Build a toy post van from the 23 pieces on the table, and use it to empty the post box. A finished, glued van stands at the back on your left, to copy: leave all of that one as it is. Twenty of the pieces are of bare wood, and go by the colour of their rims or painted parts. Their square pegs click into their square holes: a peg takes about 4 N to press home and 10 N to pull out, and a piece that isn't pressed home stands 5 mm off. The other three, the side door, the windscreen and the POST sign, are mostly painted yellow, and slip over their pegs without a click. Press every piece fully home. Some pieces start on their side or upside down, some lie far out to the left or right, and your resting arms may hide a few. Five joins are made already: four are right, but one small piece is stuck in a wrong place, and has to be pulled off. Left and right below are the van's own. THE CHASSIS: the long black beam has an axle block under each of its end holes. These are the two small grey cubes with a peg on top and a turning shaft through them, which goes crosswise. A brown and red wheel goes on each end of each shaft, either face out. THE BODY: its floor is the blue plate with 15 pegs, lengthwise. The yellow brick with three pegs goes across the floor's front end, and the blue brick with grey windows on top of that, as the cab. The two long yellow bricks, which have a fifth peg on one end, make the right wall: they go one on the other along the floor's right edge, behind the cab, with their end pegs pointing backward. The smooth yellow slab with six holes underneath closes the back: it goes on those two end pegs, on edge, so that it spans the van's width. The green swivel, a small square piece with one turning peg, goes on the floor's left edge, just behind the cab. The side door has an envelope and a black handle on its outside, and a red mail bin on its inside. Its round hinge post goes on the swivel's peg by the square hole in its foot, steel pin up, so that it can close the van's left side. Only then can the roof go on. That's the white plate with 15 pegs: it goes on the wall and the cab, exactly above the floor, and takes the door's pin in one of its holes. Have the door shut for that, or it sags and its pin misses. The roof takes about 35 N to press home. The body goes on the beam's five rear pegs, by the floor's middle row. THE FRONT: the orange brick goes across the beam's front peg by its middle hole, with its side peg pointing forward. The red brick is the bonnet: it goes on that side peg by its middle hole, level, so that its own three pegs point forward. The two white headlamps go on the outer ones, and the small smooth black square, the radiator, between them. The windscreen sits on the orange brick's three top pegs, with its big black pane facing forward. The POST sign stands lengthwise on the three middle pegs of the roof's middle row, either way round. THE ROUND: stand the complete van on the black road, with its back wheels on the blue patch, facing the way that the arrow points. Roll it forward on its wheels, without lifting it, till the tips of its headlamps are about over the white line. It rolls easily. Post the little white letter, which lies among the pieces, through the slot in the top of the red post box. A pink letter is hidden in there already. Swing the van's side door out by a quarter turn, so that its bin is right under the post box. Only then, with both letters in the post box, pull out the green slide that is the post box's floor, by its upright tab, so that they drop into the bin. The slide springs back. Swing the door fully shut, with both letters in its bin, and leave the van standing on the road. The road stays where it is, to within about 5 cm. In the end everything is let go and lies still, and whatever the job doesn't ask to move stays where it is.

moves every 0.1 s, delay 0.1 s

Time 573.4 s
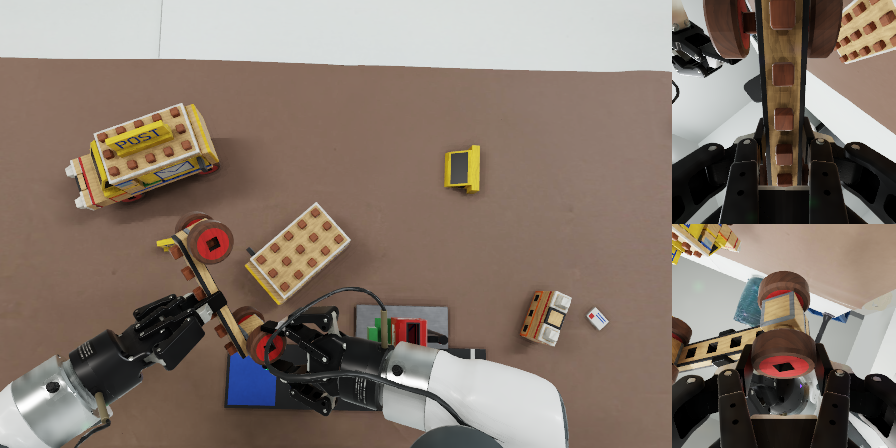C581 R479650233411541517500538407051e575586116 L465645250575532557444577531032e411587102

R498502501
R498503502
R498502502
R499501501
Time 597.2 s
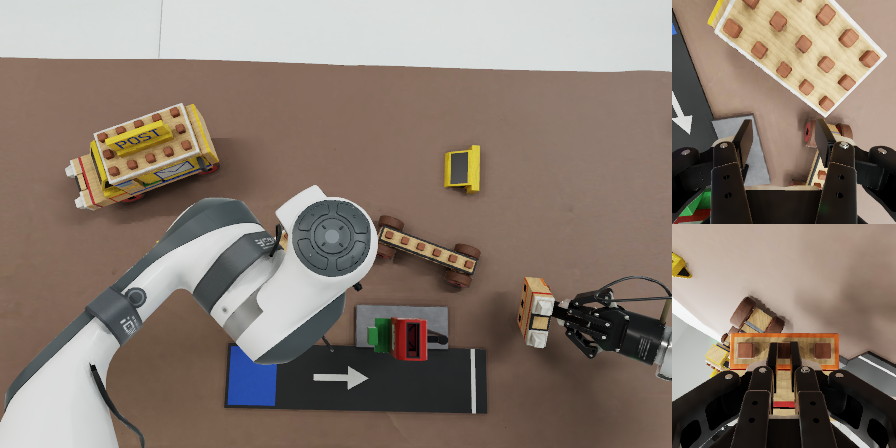C581 R600701244425558532502551414013e608578150 L501681260503600498516501599058e418590176

R492490496508492492490 L469488488
R492490496508492492490 L467487487502500501500
R492490497509491491490 L466486486502500500500
R492490497511490490490 L461485485502499500500
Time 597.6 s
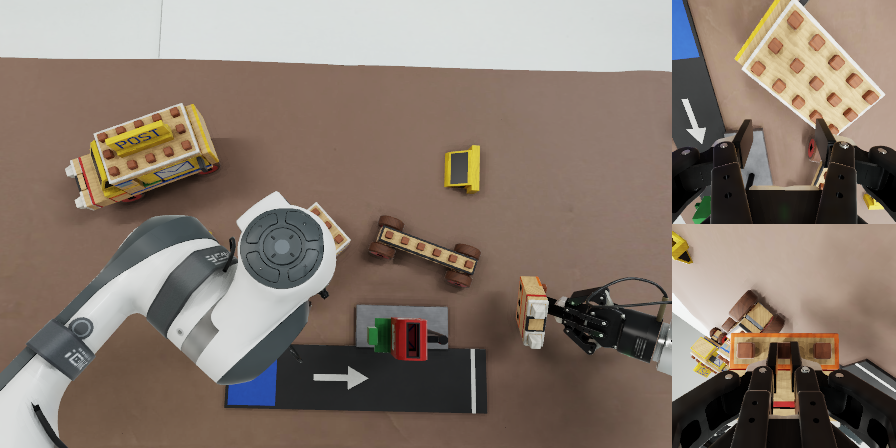C581 R599700245426560532511557419013e607578149 L492678258503600498512501599058e415586169

R493491496508492492490 L469488488
R493490496508492492490 L467487487503500501500
R492490496509491492490 L467487486502500501500
R492489497511489491490 L462486485502499501500
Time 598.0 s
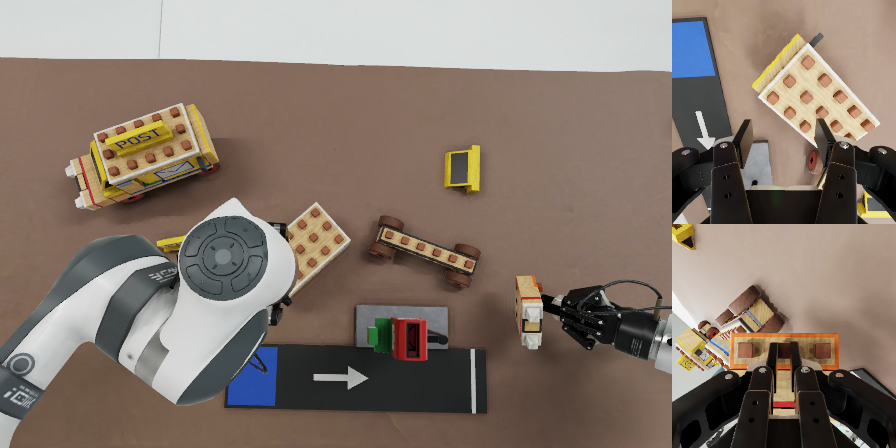C581 R597699246428562531523564426013e605577148 L480675256503600499506501600058e412582159

R493490496508491492490 L471488487
R493490497508491492490 L468487486502501501500
R493490497509490491490 L466486484501500502500
R493490497510489490490 L461485483501499502500
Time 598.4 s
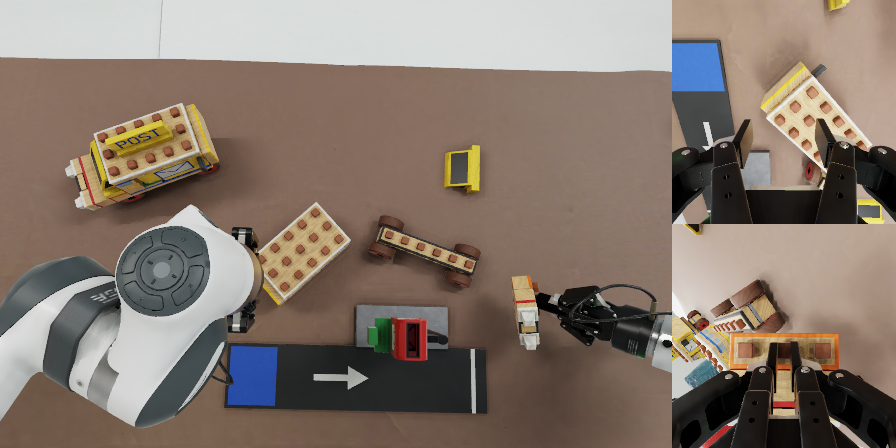C581 R596699247428563531531568434013e604577147 L470672254503600500502500600058e411580151

R494490497507491492490 L470488485
R494490497508491492490 L469487483500501502500
R494490497509490491490 L467487482500501502500
R494490498510488490490 L461486481500500502500
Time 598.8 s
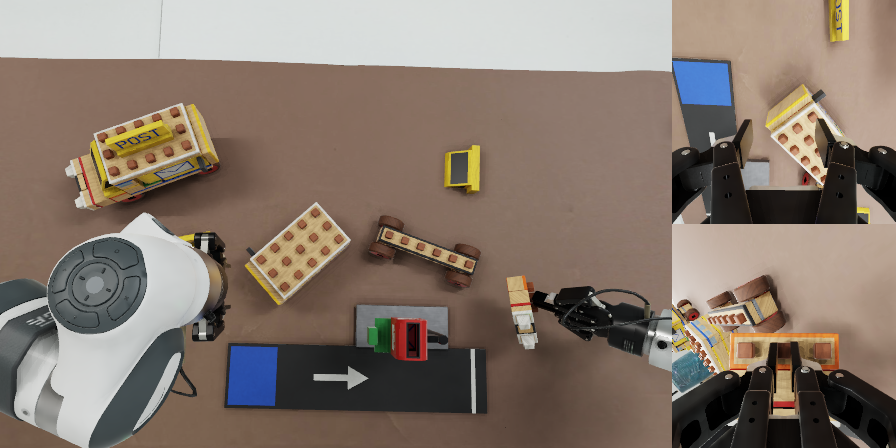C581 R594698248430564530541571443013e603577146 L460669252503600500497500600058e410579143

R495490497507491492490 L470488484
R495489498507490491490 L469487483500501502500
R495489498508489491490 L468487482500501502500
R494489499510487490490 L462486482500500502500
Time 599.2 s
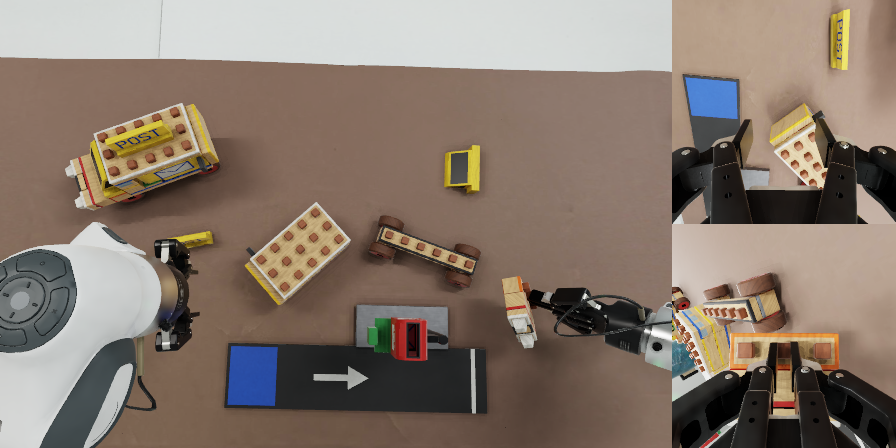C581 R592697248431566529551573454013e602577145 L448665249502600500492500600058e410578135

R495490498507490492490 L472489485
R496490498507490491490 L470488484500501502500
R496490499508489491490 L468487483500501502500
R495489500510487490490 L462486482499501502500
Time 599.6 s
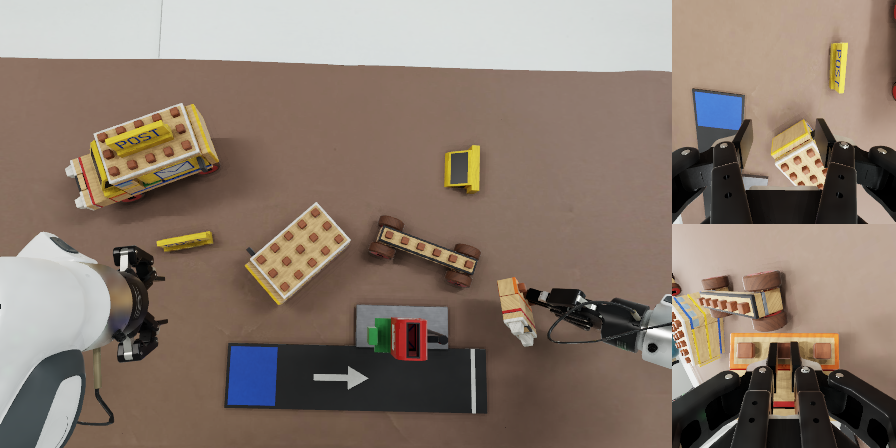C581 R591696249432567529558573464013e601577144 L438662247502600501488500599058e409579130

R496489499507490492490 L472488485
R495489499507489491490 L471488485500502502500
R495489499508488491490 L469488485500501502500
R495489500510487490490 L463486483500501502500
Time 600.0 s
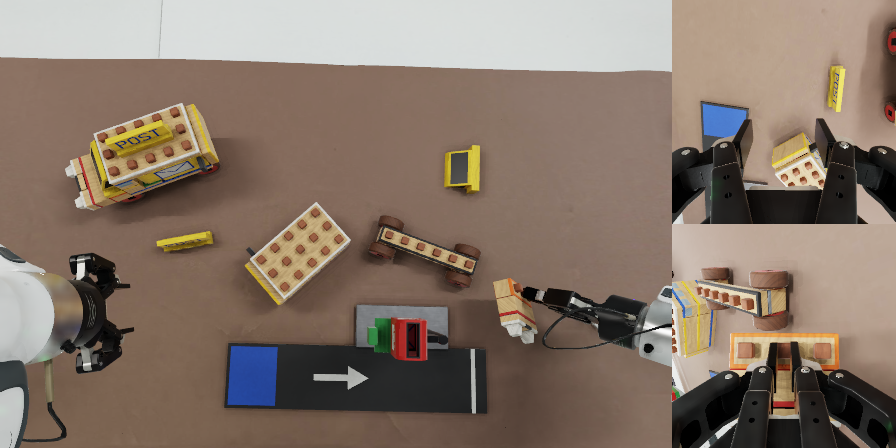C581 R589695250433569528566572478013e600577143 L427659244503600500484500599058e408579125

R496489499507490492490 L471489486500502503500
R496489499507490491490 L469488485500502503500
R496489499508489491490 L466488485499502504500
R495488500509487490490 L459486484499502504500
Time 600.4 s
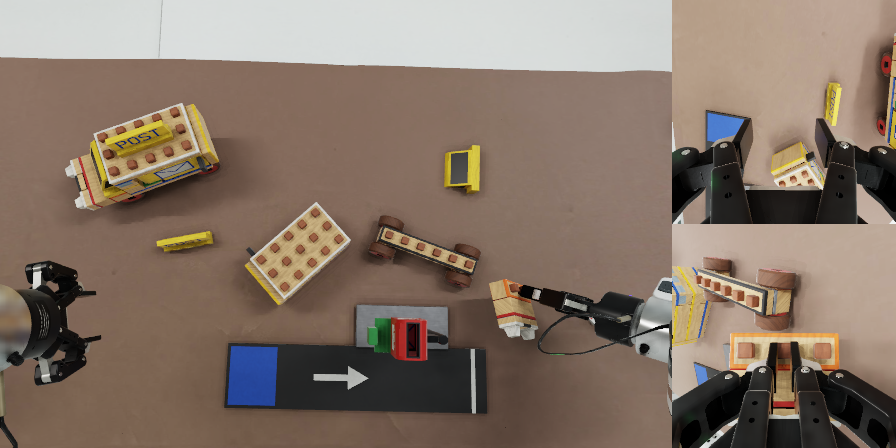C581 R588695251435571527571570488013e600577143 L418656241504600501481500598058e408580121

R496489499507490492490 L467489487499503504500
R496489499508489491490 L465488486500503505500
R495489500509487490490 L463487485500504506500
R495489500509486490490 L463487485499504506500
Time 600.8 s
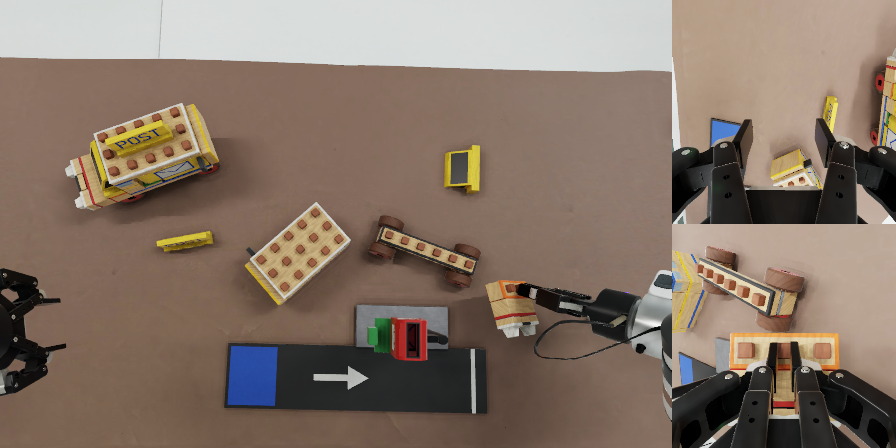C581 R586694252436572526575566501013e599577142 L408653239505600501479500598058e408581118

R493487501510484489490 L472490488499504506500
R493487502512482488490 L483494491499505506500
R492486503514480488490 L492496493499505506500
R491486503514479487490 L496498494499505506500
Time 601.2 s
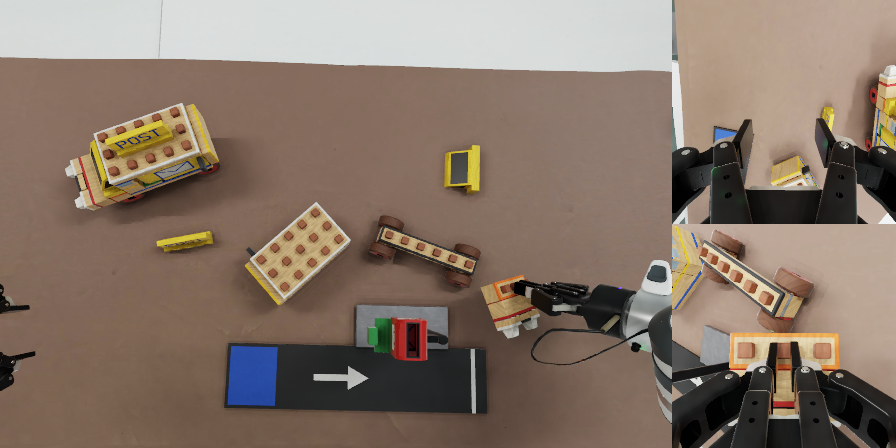C581 R584693253438575524579558520013e599577142 L401651237505600501478500598058e408581116

R491486503514479487490 L496498494499505506500
R490486504514478487490 L496498494499505506500
R490485504514478487490 L498498495499504505500
R490485504514478487490 L500498497499503503500
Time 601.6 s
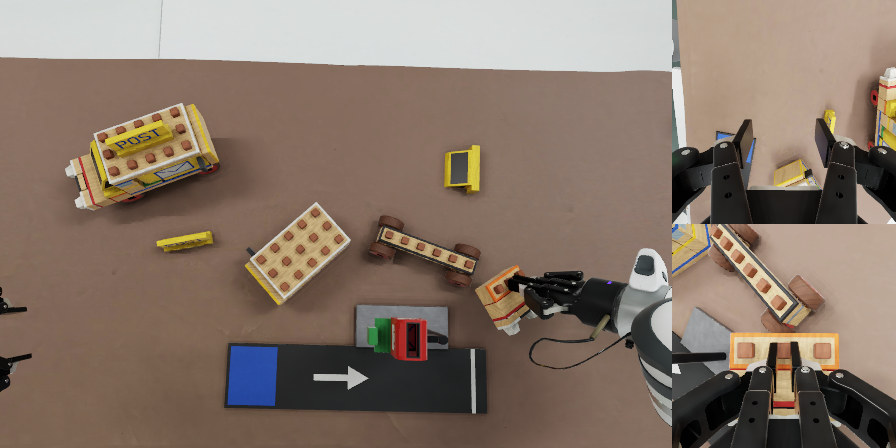C581 R581691255441578522577546544013e598577142 L400651236502600500481500598058e408581116

R490485505514478487490 L500498498
R490486505513478487490
R489486506513478488490
R489486506513477488490
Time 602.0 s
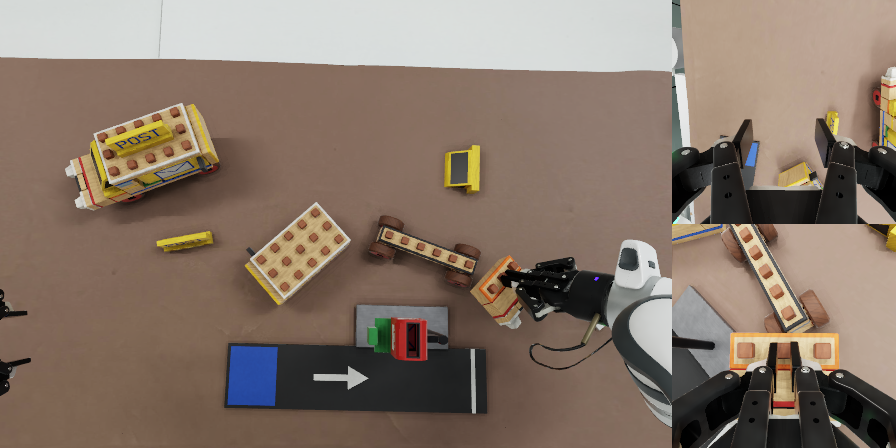C581 R577689257444580521569531566013e598577141 L400650235500600500483500599058e408581115

R488487508513477488490
R487487509513477488490
R485489511512477488490
R484490512512477489490
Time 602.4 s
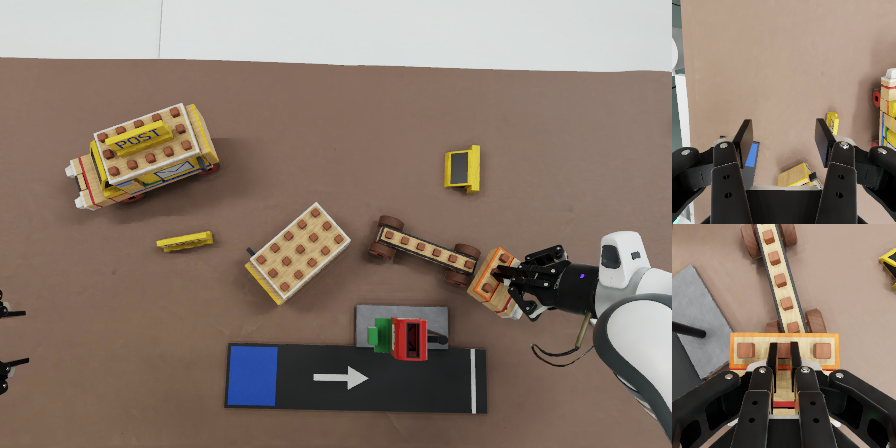C581 R573687258448583519554515583013e597577141 L400650235500600500483500598058e408581115

R489493510508483492490
R491498511506488494490
R493503511504491494490
R493505510504493495490
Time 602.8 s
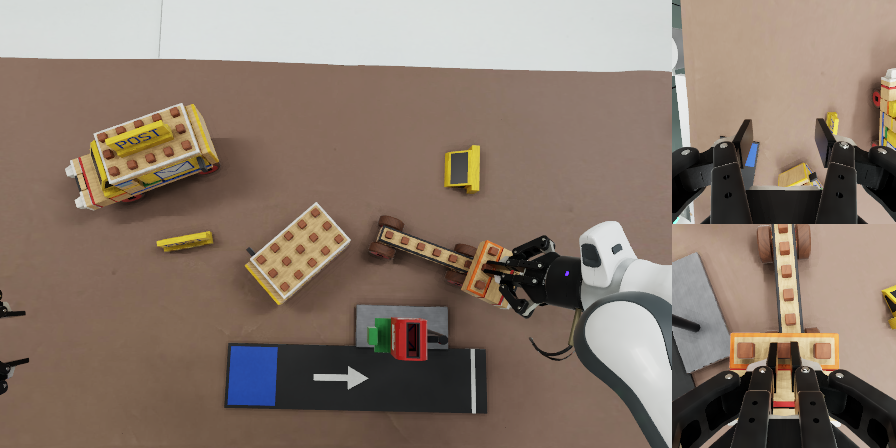C581 R569686260450585518540505591013e597577142 L400650235500600500483500598058e409581115

R493504509503494495490
R495504507502495496490
R498504506501497497490
R500505505501498497490
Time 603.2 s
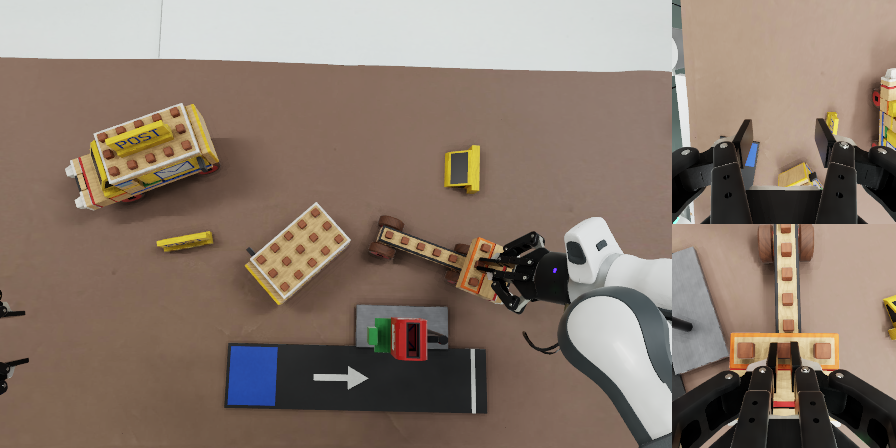C581 R567689262451585517536502593013e597577145 L400650235500600500483500599058e409581115

R501505505501498497490
R500503504501498497490
R500500504501498498490
R500498504
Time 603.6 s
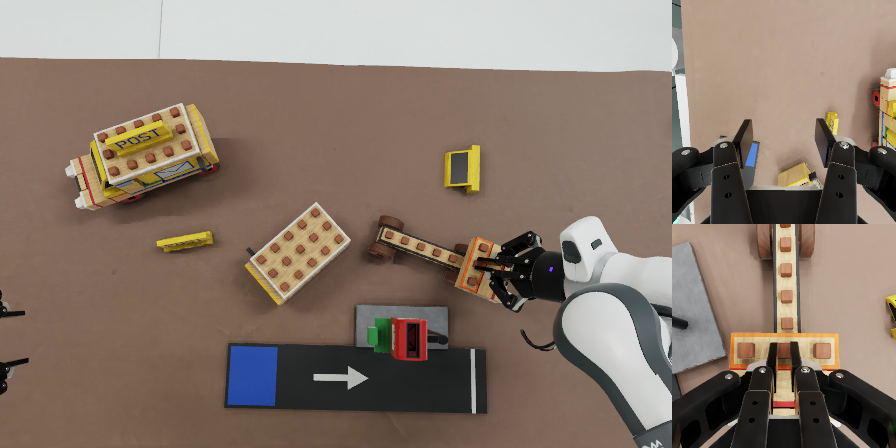C581 R567691262451586517536502593013e598578147 L400650235500600500483500599058e409581115

R500496504
R500495504
R500495504
R500496503
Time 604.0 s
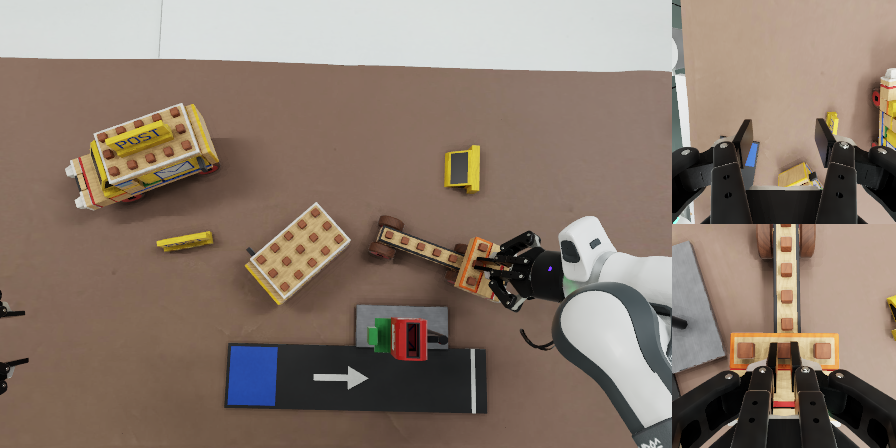C581 R567691262451586517535501594013e598578147 L400650235500600500483500599058e409581115

R501497502
R502499501
hold
hold
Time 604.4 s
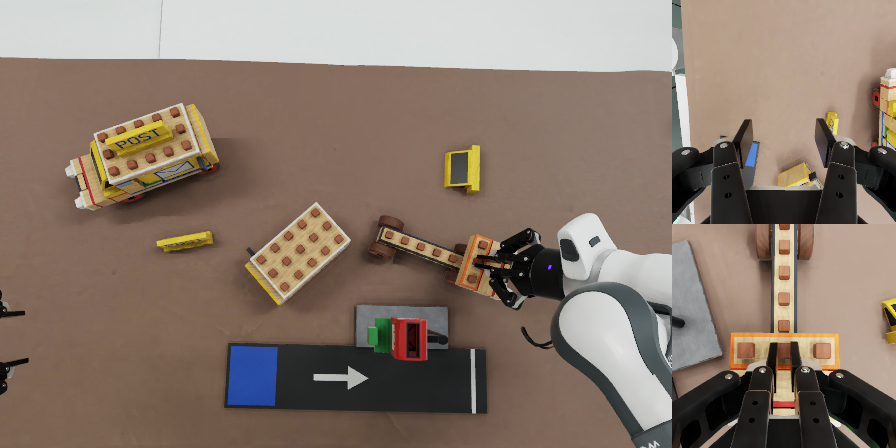C581 R567690263452586517534500594013e598578147 L400650235500600500483500599058e408581115

hold
hold
hold
hold
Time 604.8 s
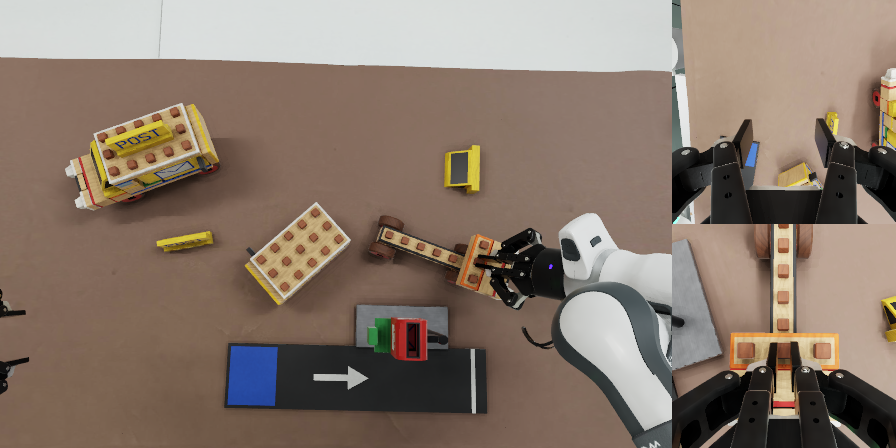C581 R567690263452586517534500594013e598578147 L400650235500600500483500599058e408581116

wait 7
R500501500
R501502499499500499490
R501503499
R501504499
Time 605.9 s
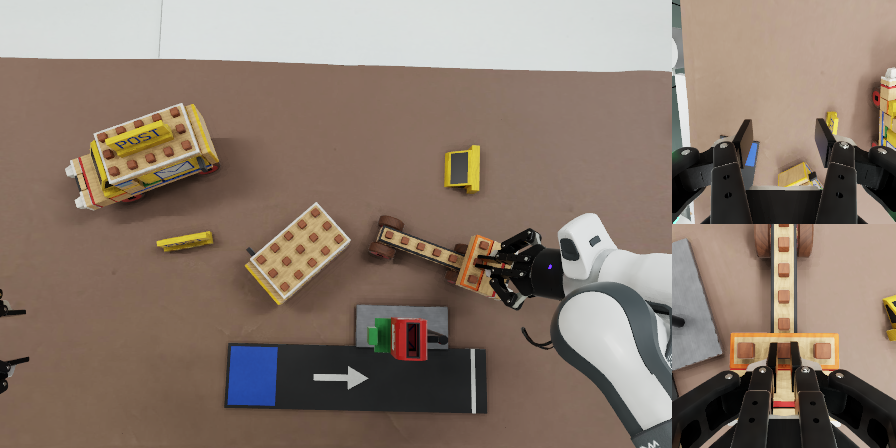C581 R567690263453586517534501594013e598578148 L400650235500600500483500599058e408581116

R500503500
R500502500
R500502500
hold
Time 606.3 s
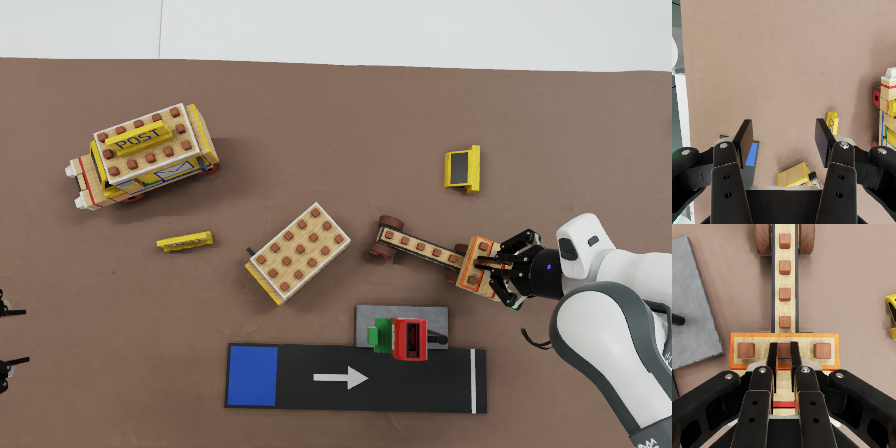C581 R567691263453587516534501594013e598578148 L400650235500600500483500598058e408581116

hold
R500502500
hold
R500502500
R500502500
R500502499
hold
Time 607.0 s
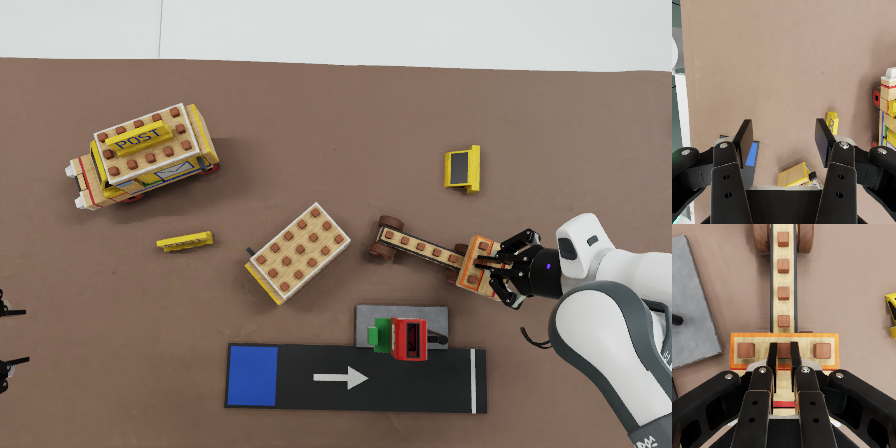C581 R567692263453587516535501594013e599578149 L400650235501600500483500598058e408581116

R499502499
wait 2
R500502499
hold
R501502499
R501502499
R501502499
hold
R500501500
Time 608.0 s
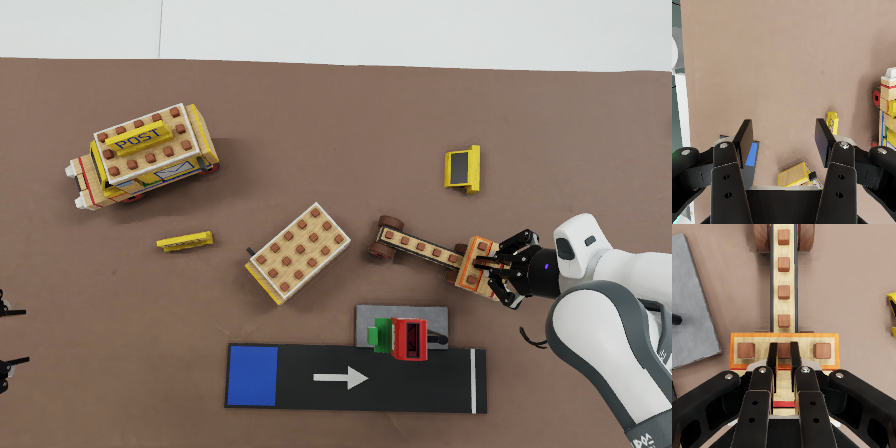C581 R567693263453587516535501594013e599578149 L400650235501600500483500598058e408581116

R500501500
hold
R500501500
R499502500
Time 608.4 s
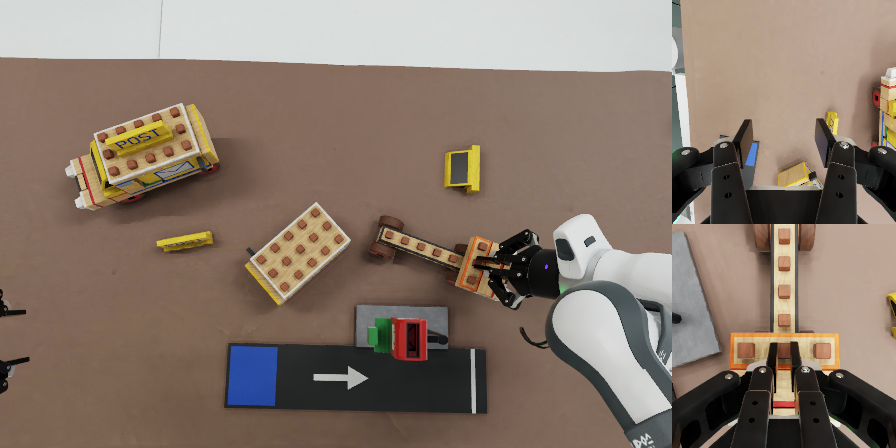C581 R567693263453587516534501594013e599578149 L400650235501600500483500598058e408581116

R499503500
R499503500
R499502501
hold
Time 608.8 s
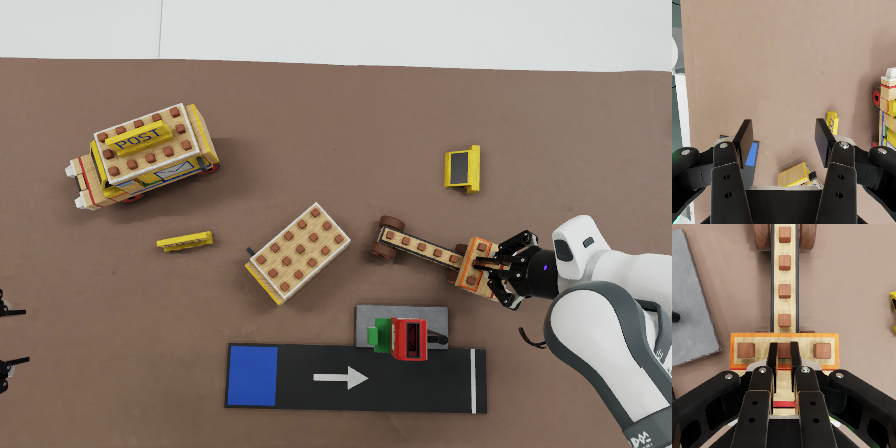C581 R568694262453587516534501594013e599578149 L400650235501600500483500598058e408581116

hold
R499499501
R499499501
hold
hold
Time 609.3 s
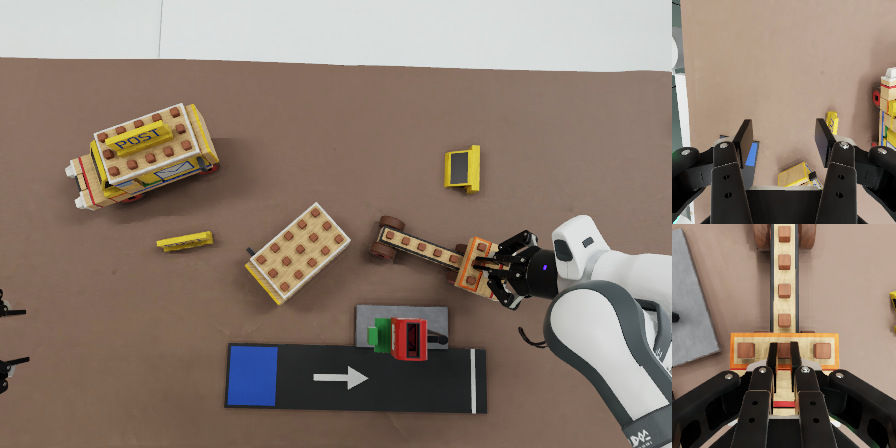C581 R567694263453587516534501594013e599578150 L400650235501600500483500598058e408581116

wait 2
R499501500
R500503499
R500505499
R501506498
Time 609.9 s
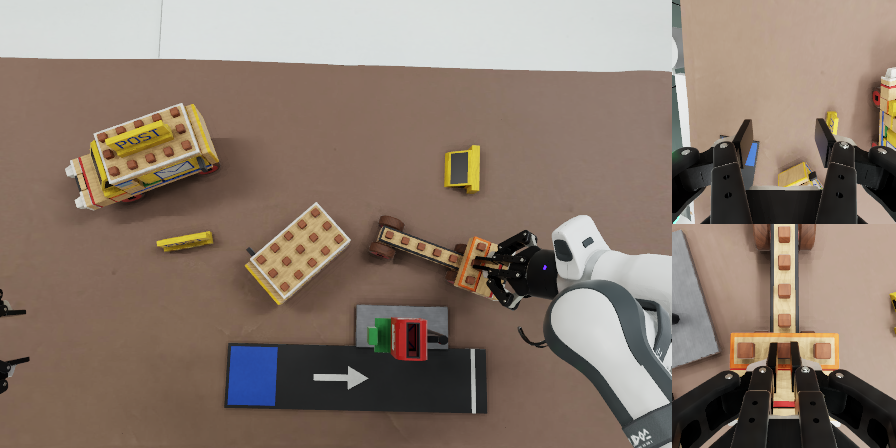C581 R567694263453587516534501594013e599578150 L400650235501600500483500598058e408581116

R501508497499500499490
R502510497
R502511496
R503513496
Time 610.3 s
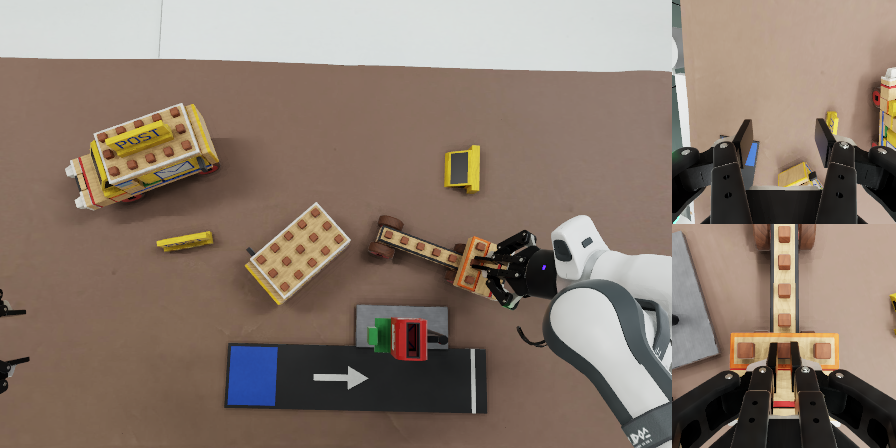C581 R567694263453586517534501594013e599578150 L400650235501600500483500598058e408581116

R503514495498500499490
R503515495
R503515494
R503515494
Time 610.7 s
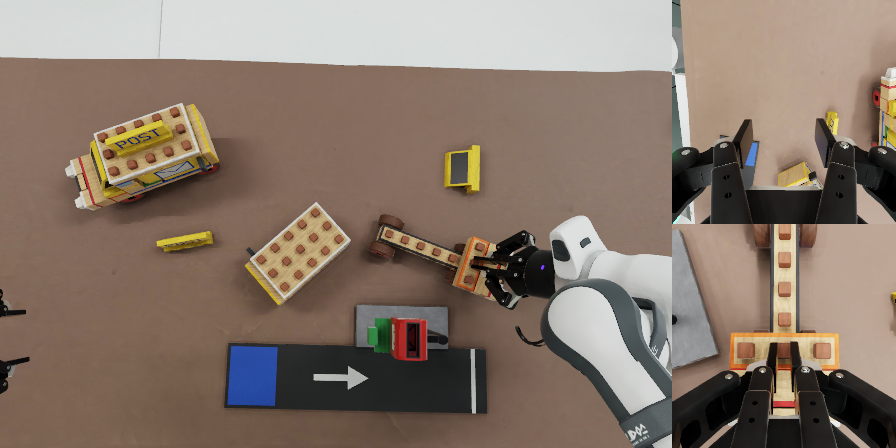C581 R567695263453587516535501594013e599578151 L400650235501600500483500598058e408581116

R503517493497499499490
R504519493497499499490
R504521492497499499490
R504523492497499499490
R504523492497499499490
R504523492497499499490
R504523491497499499490
R504523491497499498490
R504523491497499498490
R504523491497499498490
R504523491497499498490
R504523491497499498490
R504520492497499499490
R503516494
R502513495498500499490
R502510496
R501507497499500500490
R501503498
R501503498499500500514
R501503498499500500506
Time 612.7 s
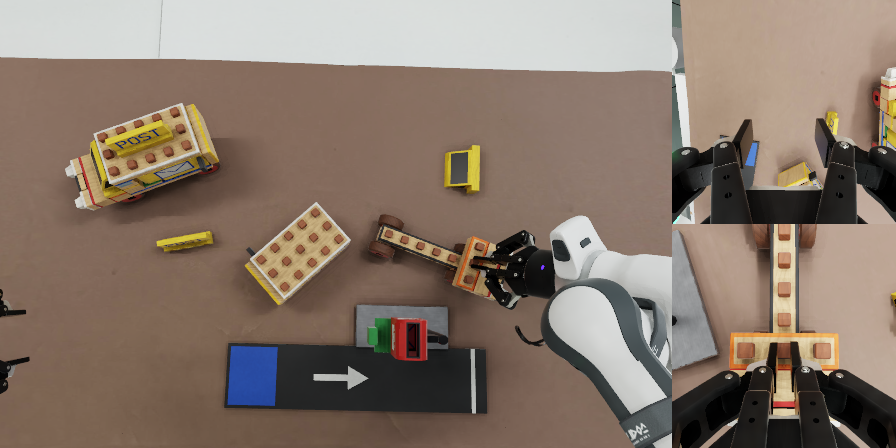C581 R567696263452586517535501594013e599578151 L400650235501600500483500598058e408581116

R501503498499500500506
R501503498
R501503499
R501502499
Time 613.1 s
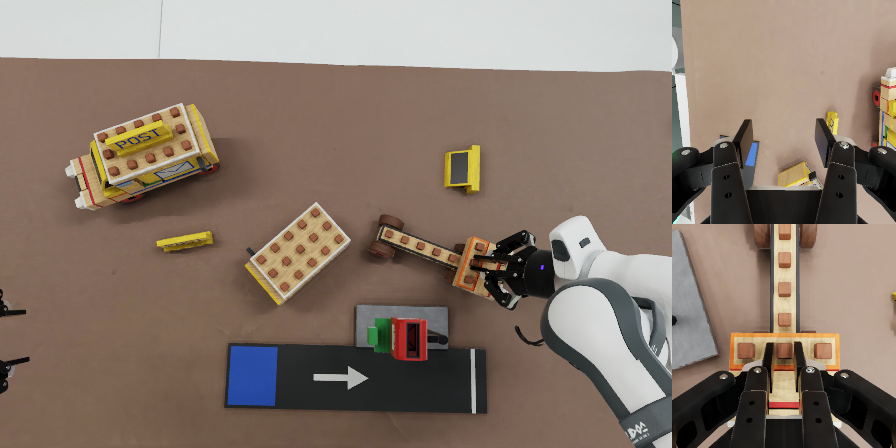C581 R567696263452586516535502594018e599578151 L400650235501600500483500598058e408581116

hold
hold
hold
hold
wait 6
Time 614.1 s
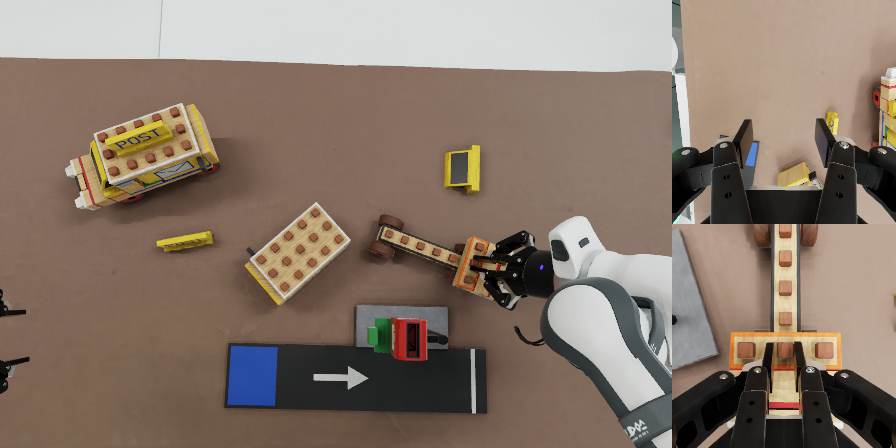C581 R567696263452586516535502594018e599578152 L400650235501600500483500598058e408581116

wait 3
R504491498
R508483496
R501467496501497498540
R492452495502495496540
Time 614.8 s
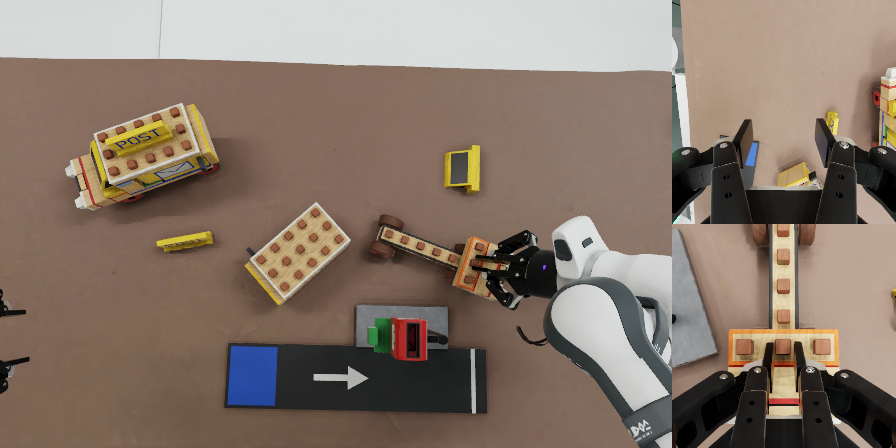C581 R568695263452586516535502594019e599578150 L400650235501600500483500598058e408581116

R473446497503490493540
R457447498504487490540
R448459499504485488540
R446471500504485488531
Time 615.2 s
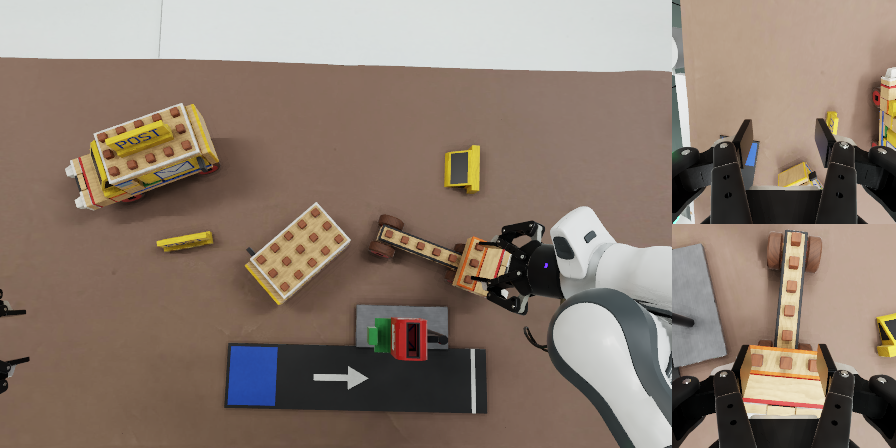C581 R561682263456589515524496597062e597577144 L400650235501600500483500598058e408581116

R456483501502487490519
R459489503502486490507
R459492505502485490500
R464495507501488492500
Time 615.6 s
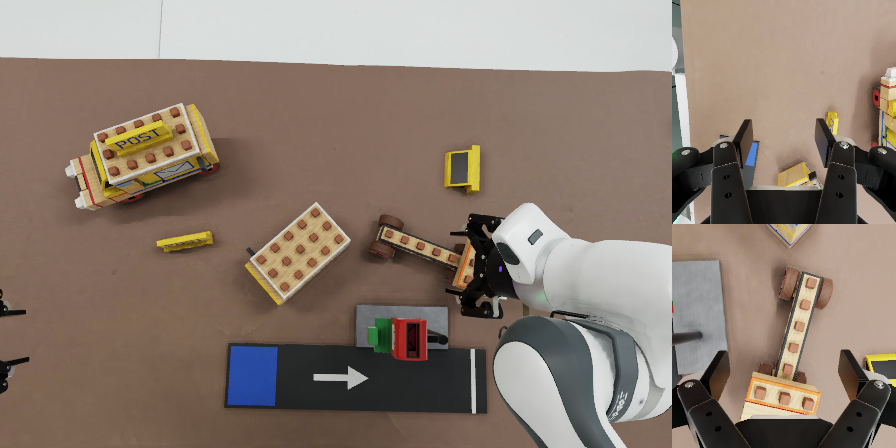C581 R548675262465593513507488599087e595578143 L400650235501600500483500598058e408581116

R459497508500487492500
R456499508500485491500
R463499508499488493500
R459499508499486493500
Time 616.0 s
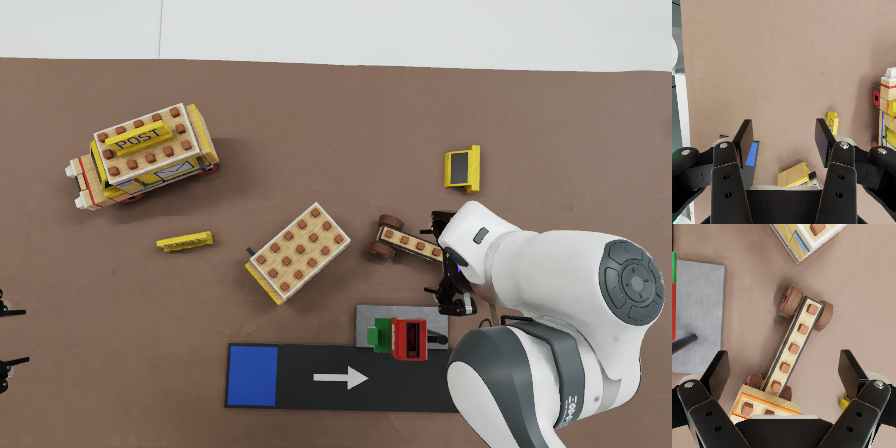C581 R535674263473596511488486598087e594578149 L400650235501600500483500598058e408581116

R457500509499485492500
R463500508499488493500
R458501508499487493500
R455501508498485492500
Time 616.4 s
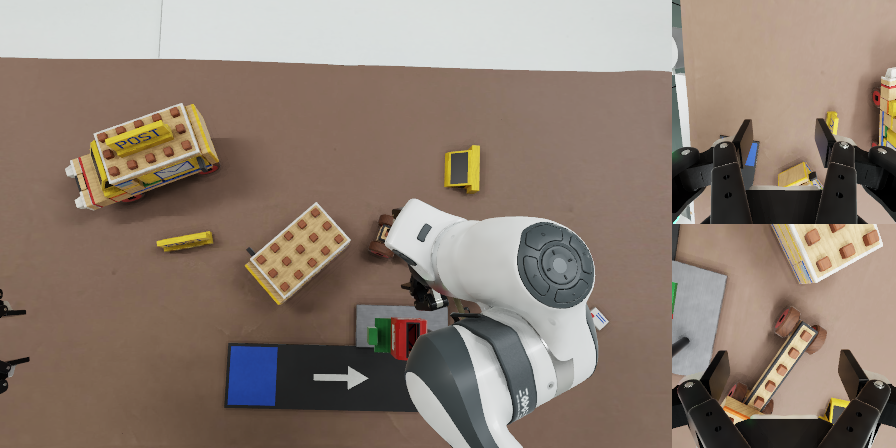C581 R527674264479598508474486596087e594580156 L400650235501600500483500598058e408581116

R461501508498488494500
R456502509498487494500
R454503510498486493500
R458503509498488494500
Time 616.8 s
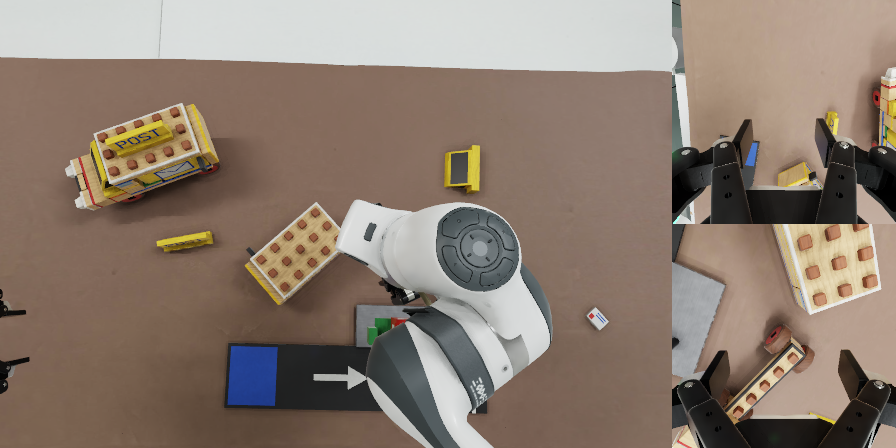C581 R517675265487599506458489590087e593583166 L400650235501600500483500598058e408581116

R453506509497488494500
R451508510497487494500
R451509510498487494500
R450515510498489495500
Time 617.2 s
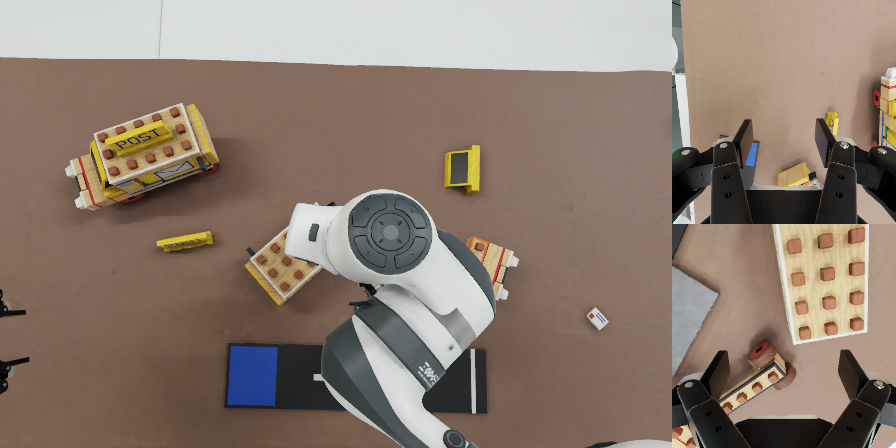C581 R503677266495600503442495581087e589589178 L400650235501600500483500598058e408581116

R455518510498491496500
R461518511498493496500
R471514511498496497500
R479513510
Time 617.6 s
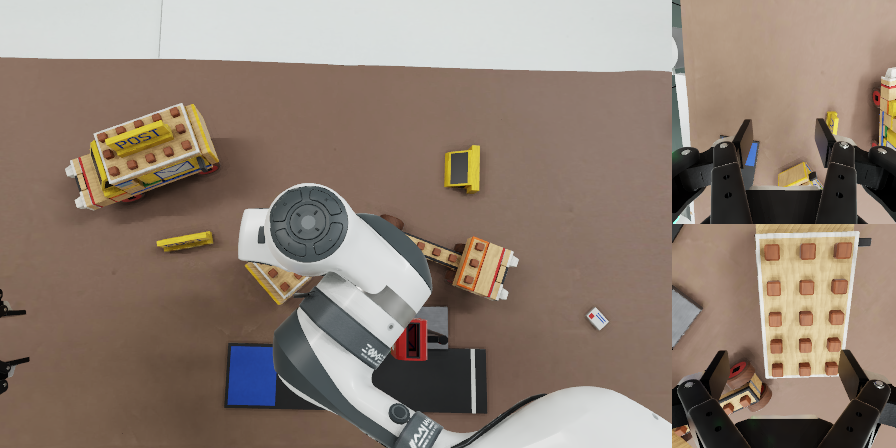C581 R493683266498600500434499575087e583596187 L400650235501600500483500598058e408581116

R486512509
R491511507
R493509506
R493506505
